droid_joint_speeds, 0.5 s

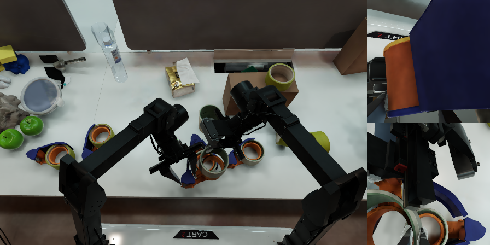R joints 24 105 97 -80 -43 -85, 275 -53 194, -25 65 -72, 94 35 -1, 7. L joints -37 111 99 -91 40 -54, 188 17 161, -56 -40 -72, 42 -89 17, 40. Camera -2 5 852, 48 3 -88, 2 -100 -3

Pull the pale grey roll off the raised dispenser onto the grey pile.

[-0.21, 0.03, 0.10, -0.21, -0.01, -0.22, 1.00, -0.01, 0.00, -0.01, 0.00, -0.01, 0.00, 1.00]
